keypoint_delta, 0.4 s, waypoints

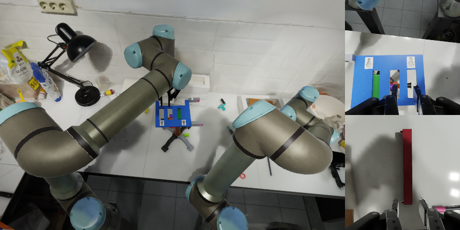R 595 967 560, 0 100 0, -12 0 -99, 36. L -19 718 548, 1 97 -25, -100 0 -3, 27. Camera 1053, 1 83 56, 100 -2 0

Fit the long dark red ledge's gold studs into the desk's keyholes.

R517532499500501492501500501 L500500500496500500505500500
